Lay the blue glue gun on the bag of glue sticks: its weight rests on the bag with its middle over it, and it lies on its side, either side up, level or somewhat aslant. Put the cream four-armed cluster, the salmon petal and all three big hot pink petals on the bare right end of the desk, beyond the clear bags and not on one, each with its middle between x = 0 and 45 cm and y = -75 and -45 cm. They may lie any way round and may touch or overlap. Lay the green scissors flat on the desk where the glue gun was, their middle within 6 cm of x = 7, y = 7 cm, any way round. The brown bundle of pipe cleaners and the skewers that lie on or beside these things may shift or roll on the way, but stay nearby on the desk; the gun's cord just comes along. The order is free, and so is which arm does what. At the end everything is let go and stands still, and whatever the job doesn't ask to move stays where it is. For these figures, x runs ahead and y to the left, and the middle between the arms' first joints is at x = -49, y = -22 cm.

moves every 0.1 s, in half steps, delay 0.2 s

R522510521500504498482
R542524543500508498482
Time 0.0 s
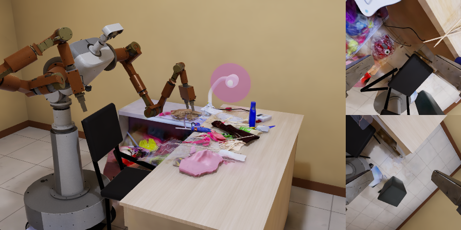C520 R408618588526596491530483406084e331574544 L526695807522597492533485407084e470698813

R561540568502510498493
R577548583503514496500
R582552588503514496500
R582554588503514496500
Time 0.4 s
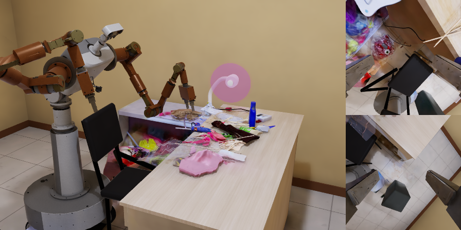C520 R422624601530595491520485403066e341559550 L526695807522597492533485407084e470698813

R584554589501514496500
R583554591500514498500
R583554591502514498500
R583554591503514496500
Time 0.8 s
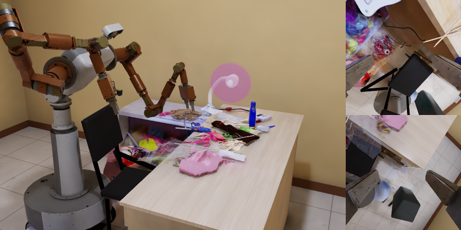C520 R439632617533594490509486401066e363539563 L526695807522597492533485407084e470698813

R581556590503512496500
R581556590501512496500
R581556590501514496500e625490628
R583554593503514496500e613504626
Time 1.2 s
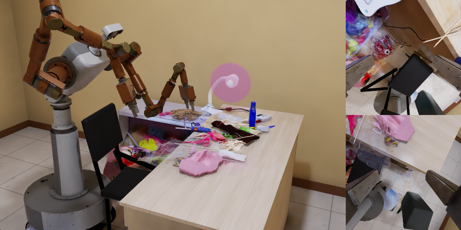C520 R460643638537592488496489401066e395529588 L526695807522597492533485407084e470698813

R583554593503514496500
R581556592503514495500
R581556592503514495500
R581556592503514496500
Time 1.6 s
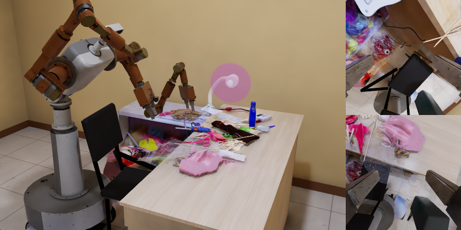C520 R479652657540591487484493402066e417531612 L526695807522597492533485407084e470698813

R581556592503514496500
R581558592503514496500
R581558592503514495500
R579558594503514495500
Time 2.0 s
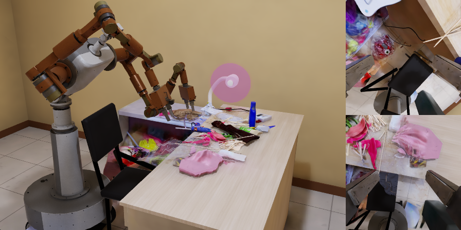C520 R499661676543589484473496404066e433543632 L526695807522597492533485407084e470698813

R579558594503516496500
R581558594503516496500e554610576
R579558594505514495500e546620573
R575560591505514495500
